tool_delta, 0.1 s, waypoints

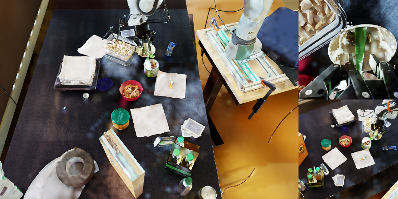R -7 945 955, 18 91 -37, 90 0 43, 36. Camera 1016, 1 84 54, 100 -1 0

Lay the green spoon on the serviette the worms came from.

R505498511499504499501
